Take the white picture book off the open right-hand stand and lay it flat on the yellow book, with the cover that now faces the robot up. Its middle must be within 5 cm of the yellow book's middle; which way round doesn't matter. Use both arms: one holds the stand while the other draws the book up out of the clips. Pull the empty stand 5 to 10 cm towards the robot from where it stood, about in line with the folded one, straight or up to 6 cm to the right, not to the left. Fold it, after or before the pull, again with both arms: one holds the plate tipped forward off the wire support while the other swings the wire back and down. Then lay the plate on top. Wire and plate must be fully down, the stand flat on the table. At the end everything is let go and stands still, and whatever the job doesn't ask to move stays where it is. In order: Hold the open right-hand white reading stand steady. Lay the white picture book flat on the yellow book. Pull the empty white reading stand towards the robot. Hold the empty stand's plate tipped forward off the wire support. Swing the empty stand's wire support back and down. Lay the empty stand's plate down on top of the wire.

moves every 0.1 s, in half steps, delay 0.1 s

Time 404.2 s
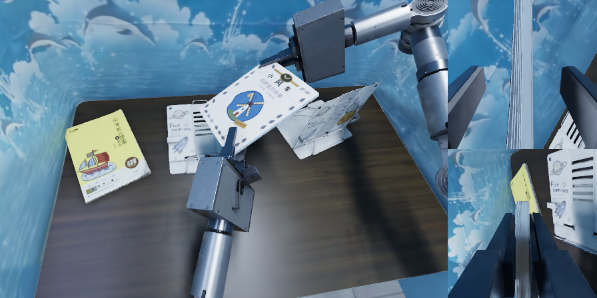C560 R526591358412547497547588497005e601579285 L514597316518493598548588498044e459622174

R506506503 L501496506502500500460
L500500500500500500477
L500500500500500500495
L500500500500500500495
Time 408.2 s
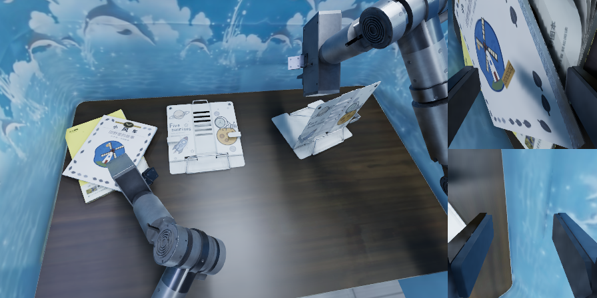C560 R559601370510574567482435574035e611585287 L449639308449562559541578453050e465621192

R574438423511502457500 L517484481
R574444407493504466500e498498502 L518472479
R555456414473498491500e486492500 L517464483e485502518
R534476418453494514500 L514458488e477502531
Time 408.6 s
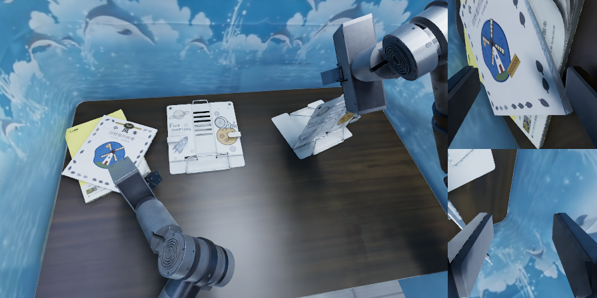C560 R574589351527573563467445577035e612585288 L452634304449563559540578452050e463622194

R515492448451492528500 L504470499
R496504477456488535500 L502492500
R484516489455484537500e487492496 Le466502521
R474522496457484539500e485492495 Le460502524
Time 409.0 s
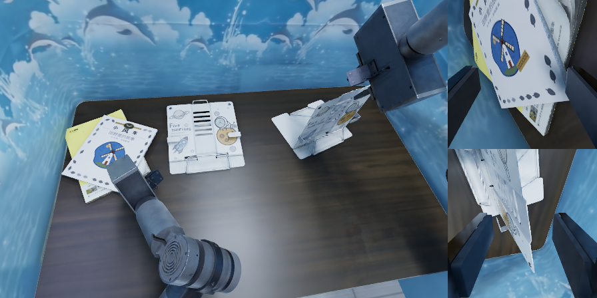C560 R575590344503594534469469590035e610581290 L453630303449563559541578453050e460622197

R466524496457482539500 L497496504
R469522501459480540500
R475518502461482538500 L502504498
R479514503464482535500 Le470500519
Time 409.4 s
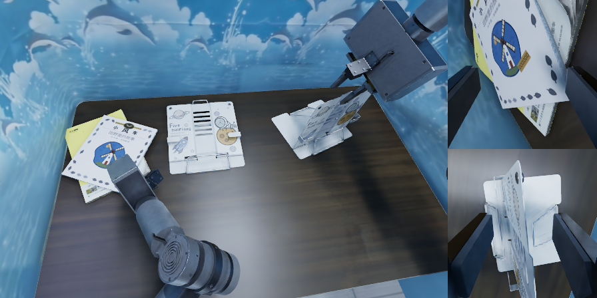C560 R567595343471596501461487591035e610578291 L453630304449562560540579453050e456622199

R487508504475486526500 Le470500519
R493504503485490518500 L498498502
R498502502492496509500
hold
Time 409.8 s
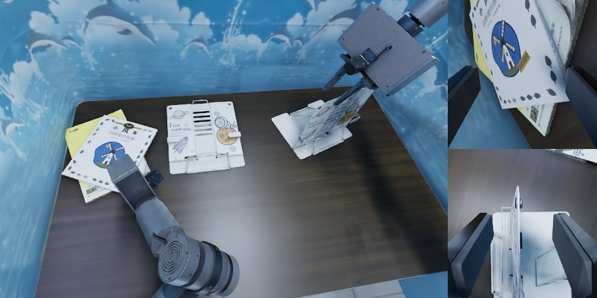C560 R565597343459590485455494589035e611576293 L453630304449562560540579453050e454622201

hold
hold
hold
hold
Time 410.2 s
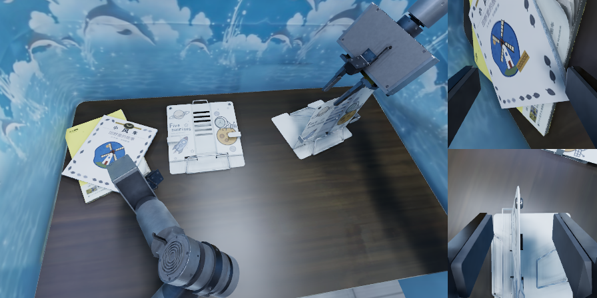C560 R565597343458590485455494589035e611575293 L453630304449562560540579453050e453622201

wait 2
R500518498500500486493
R498538498501500472493
R496544497498498477487
R496544497492498485489
R500526498495500491479
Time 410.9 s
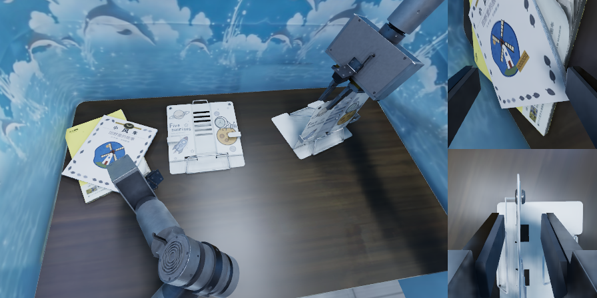C560 R565605343473595483455503589019e610575293 L453630304449562560540579453050e453622201

R498506498498500498481 Le491500507
Le491500507
hold
hold
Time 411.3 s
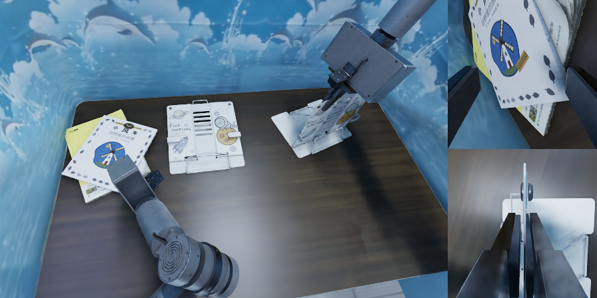C560 R565606343474595483455504589002e609575292 L453630304449562560540579453050e452622202

R501500492502504500498
R501500482502508500498
R501502472502514502498
R500502465502518502498
R501504460502520500498
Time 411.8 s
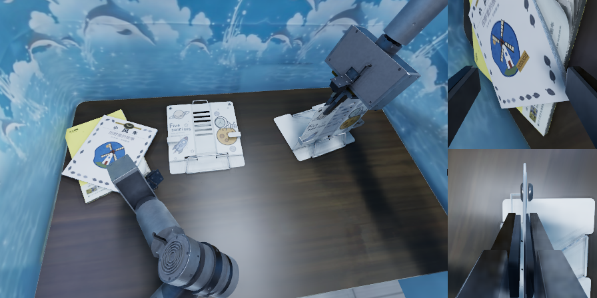C560 R566606337472595488466502594002e608582288 L453630304449562560540579453050e452622202

R501504458504520501498
R499504457504518503498
R500504462502518502498
R501506470502516500498e510526479
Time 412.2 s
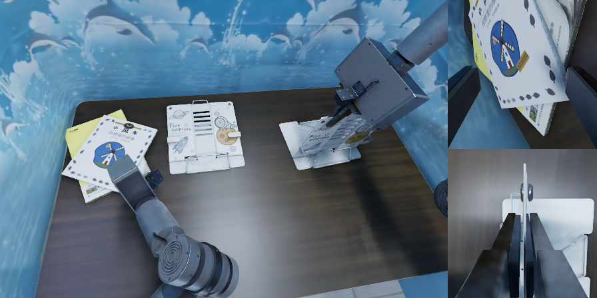C560 R566606329470595494479500598002e607588282 L453630304449562560540579453050e452622202

R500504478502510500498e514520488
R504504490500504498528
R500502498500502500528
R500500500500500500513
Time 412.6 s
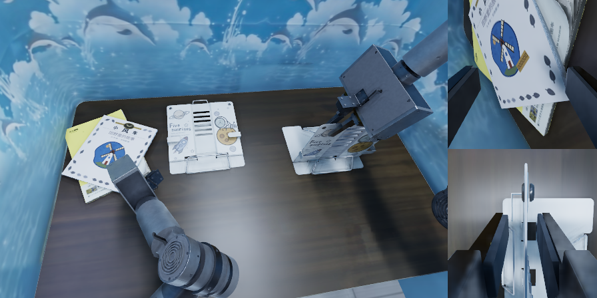C560 R566606327469595496484499599029e608591280 L453630304449562560540579453050e452622202

hold
hold
hold
R500474500 L522502504498512502486
R500446500 L545504510498524502486
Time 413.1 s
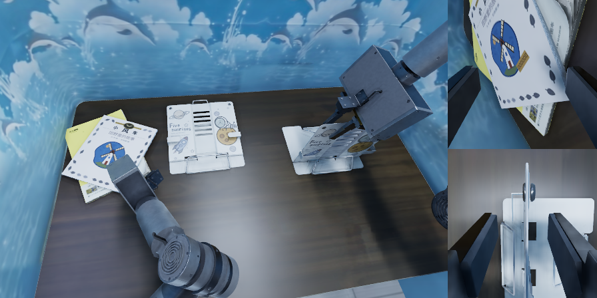C560 R566605326470595495484500599029e608590281 L455630304451562561537578450041e451622202

R494448525502514502500 L577506515494540501488
R490460549502528502500 L603506517490552500491
R496486558498542498500e505476521 L614502519490554498500e529500485
R502508563495554495500e508486515 L618500520490556496500e543500485
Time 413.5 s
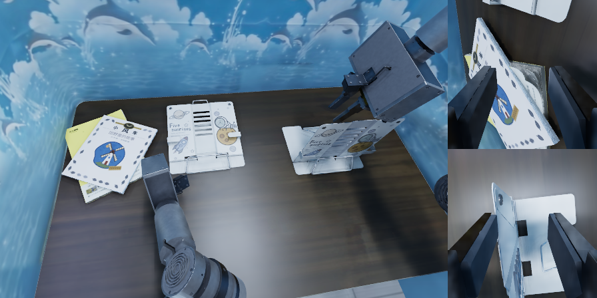C560 R565597335469595502506500600029e606584285 L475631309475566571515575436030e450622203

R519528546489558490500 L621502516491554490500
R524538524486558488500 L616498519494554489500
R524542514484556485500 L612496521498554489500e503496521
R525540508484556485500 L608494520500554490500e505494519
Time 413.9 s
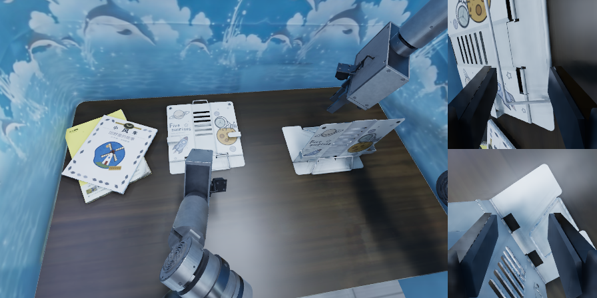C560 R570604342481598505550505587029e605583285 L502632312512570570490571430029e452621205

R524538502484556485500 L607492514505552485500
R525538496484556485500 L607480514511550482500
R526538490484556485500e502504498 L603480503523544484500e481502495
R527538484484556485500e504504499 L604472497534538479500e493508468
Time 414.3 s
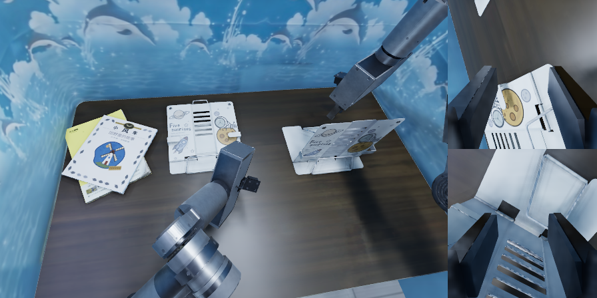C560 R576612342493600498584506554029e603583284 L527626315547558566475581446029e449621207

R534536477484552485500 L592482471536528482500
R531534471482550487500 L572486457540518488500
R522526475488536490500 L550496458530512493500
R513516482491522492500 L528502464517508497500
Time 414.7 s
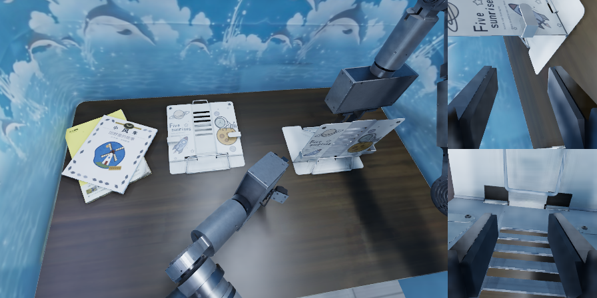C560 R582619337502599488598501521029e603585283 L544622309564534569478594474029e448623198

R506508489494510497500 L511502482508504499500e513504468
L503504494e515502480
hold
hold
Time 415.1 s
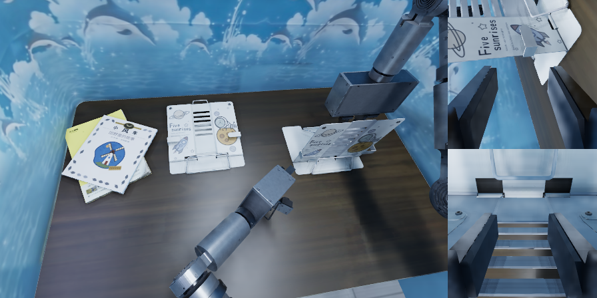C560 R583620336503599486599500516029e603586282 L545622307565531569477595479029e450623193

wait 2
R500508498506500501500 L514510512
R502516498512502502500 L528522527
R503532494506500501500 L545534548
R501540494 L559540562
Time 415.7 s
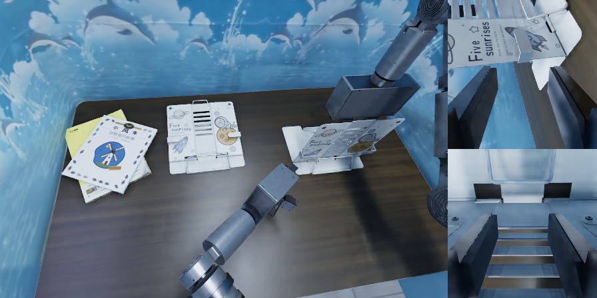C560 R584623336501600491599500515029e604589279 L551628312565532569477595478029e454623196

R501542494 L552530555
R501542494 L541522543
R501536494 L531512534
R501530494e517516493 L522508524
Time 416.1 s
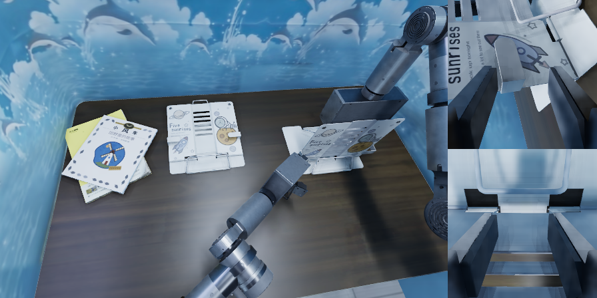C560 R583632335501600491599500516029e605593276 L561634322565532569477595478029e463620204

R501516496e516510499 L512502514502500500485
R506504501 L503498505502500500485
L500500500500500500495
L500500500500500500495
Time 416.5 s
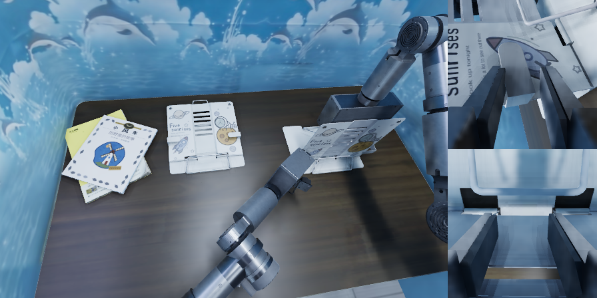C560 R583634334501600491599500516029e606594276 L562633323565530570478595479020e465620205

L500500500500500502495
R497494516504500501500 L500500500500500502505
R495488532508500501500
R493478543518500503500 Le486500510
R493470554528500505500 Le484500512
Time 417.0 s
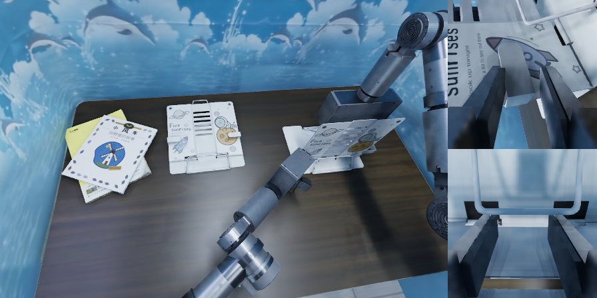C560 R583632340500600497599500516029e606593277 L562633323565531570478595478020e465620206

R493472566532502503500
R491476576534500504500
R490478582530500505500e522498514
R490482585526500504500e523492520
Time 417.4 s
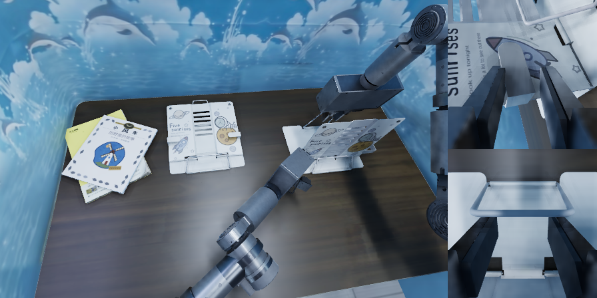C560 R580626356496597522599500515029e607593277 L562633323565531570478595478020e463620207

R495502592524500502500
R491520592522500504500
R491544578520500503500 Le486500510
R491562565518500503500 Le486500510
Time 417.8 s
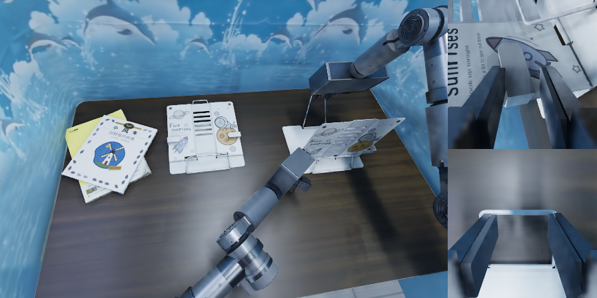C560 R578629377494591540599500516029e610593279 L562633323565531570478595478020e463620207

R493566539512500502500
R498560522506500501500
R500550512
R501542506
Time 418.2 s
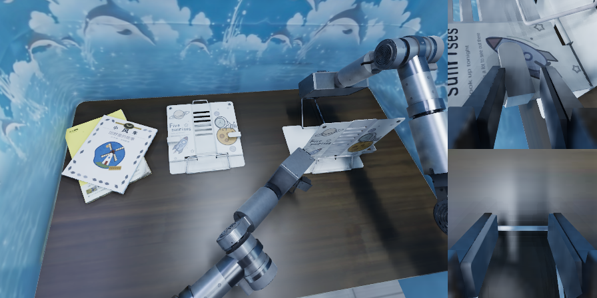C560 R577641384493589546599500516029e611595277 L562633323565531570478595478020e462620208

R499530506
R499520504
R500510502
Le491500507
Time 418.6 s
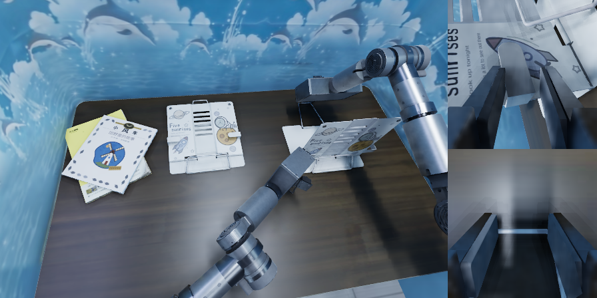C560 R576645385493588546599500516029e612595277 L562633323565531570478595479020e461619208

Le491500507
hold
hold
hold
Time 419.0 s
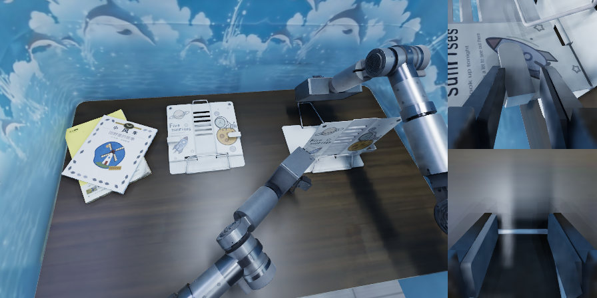C560 R576645385493588546599500516029e612595277 L562632323565531570478595479020e460619209

R503476484
R503450468
R497420445494500499500
R491400421488500498500
R483390418488500498500
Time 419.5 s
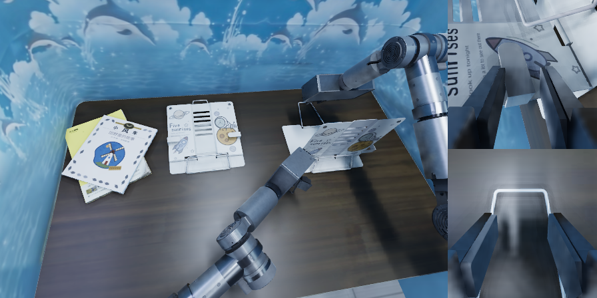C560 R577631372494592539599500516029e610595277 L562633323565531570477595479020e460619209

R483390418488500498500
R483388418488500498500e484468526
R483388418488500500500e485460532
R487392417490500498500
